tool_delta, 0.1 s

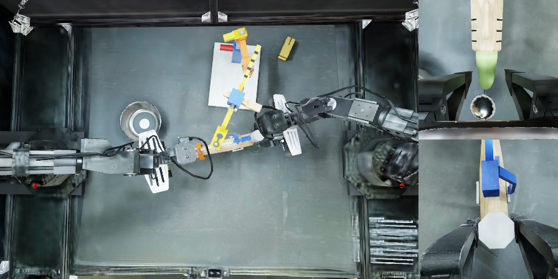R 101 754 66, -70 68 -23, -25 7 96, 28. L -143 798 4, 17 99 1, 25 -3 -97, 39. Camera 855, -2 100 8, 100 2 0

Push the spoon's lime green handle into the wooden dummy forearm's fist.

R500500500500500500472 L500500500500500500496
